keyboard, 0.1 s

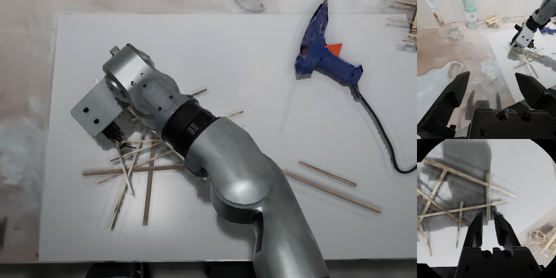R -69 673 176, -11 99 13, -65 -17 74, 18. L -290 532 6, 33 59 73, 93 -8 -36, 82. Camera 688, 8 99 14, 100 -8 0

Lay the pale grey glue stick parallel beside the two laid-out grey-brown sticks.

R> a1
